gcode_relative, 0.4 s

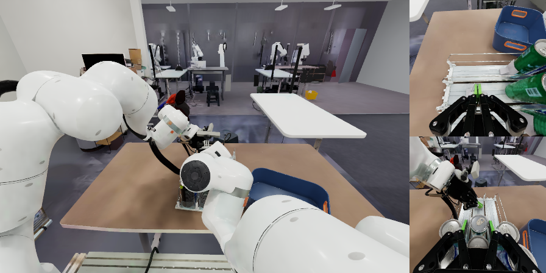R 424 5 145, 86 -9 -50, -10 -99 0, 59. L 552 -16 69, -8 -70 -71, -99 11 0, 1. Camera -155 7 569, 88 3 -47, 3 -100 -1

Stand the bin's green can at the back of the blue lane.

T1 G91 G1 X-8.7 Y0.8 Z17.5 A0.0 B0.0 C0.0 S59.3
T2 G91 G1 X-3.0 Y0.4 Z-0.2 A3.5 B2.2 C-1.0 S0.0
